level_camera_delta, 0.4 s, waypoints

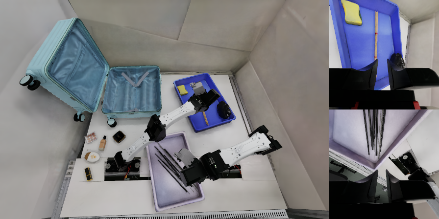R 161 782 93, -15 98 13, 64 0 77, 26. L 260 787 549, 18 56 81, 87 -48 13, 29. Camera 946, 0 86 52, 100 0 0

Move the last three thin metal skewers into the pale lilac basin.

R500500500500500500501 L500499501501500499501
